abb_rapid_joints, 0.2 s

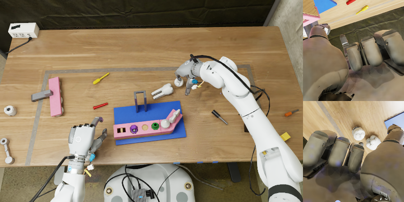R joints -21 -41 -32 -93 -46 14 63, 597 -176 114, -11 -22 -97, -96 -22 16, 67, tips -72 -125 229, -69 -206 230, -31 -146 129, -10 -149 126, 9 -156 117. L joints 77 64 36 -128 33 36 41, 438 176 109, 61 -28 -74, 79 26 55, 28, tips -51 146 218, -50 184 219, -20 149 122, 1 151 118, 20 157 110. Camera 107 0 1036, 42 -2 -91, -6 -100 0
T_ROB_R: MoveAbsJ [-21.4,-40.9,-32.0,-93.3,-46.1,14.4,62.9], vmax, fine, tool0;
T_ROB_R: g_MoveTo 67.1;
T_ROB_R: Set_thumb [-72.4,-125.4,228.8];
T_ROB_R: Set_index [-69.4,-206.2,229.9];
T_ROB_R: Set_middle [-30.6,-146.3,129.1];
T_ROB_R: Set_ring [-9.9,-148.8,125.7];
T_ROB_R: Set_little [9.3,-155.6,117.4];
T_ROB_L: MoveAbsJ [77.1,63.7,35.5,-128.4,33.2,35.8,41.2], vmax, fine, tool0;
T_ROB_L: g_MoveTo 27.9;
T_ROB_L: Set_thumb [-50.7,145.8,217.7];
T_ROB_L: Set_index [-49.9,183.5,219.2];
T_ROB_L: Set_middle [-19.9,149.5,121.6];
T_ROB_L: Set_ring [0.9,151.3,118.0];
T_ROB_L: Set_little [20.1,157.3,109.8];

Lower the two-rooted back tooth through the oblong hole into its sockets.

T_ROB_R: MoveAbsJ [-12.0,-31.9,-41.5,-83.3,-49.0,14.2,64.4], vmax, fine, tool0;
T_ROB_R: g_MoveTo 69.8;
T_ROB_R: Set_thumb [-72.1,-126.1,228.8];
T_ROB_R: Set_ring [-10.0,-148.9,125.6];
T_ROB_L: g_MoveTo 30.2;
T_ROB_L: Set_thumb [-50.6,146.6,217.5];
T_ROB_L: Set_index [-49.7,182.8,219.1];
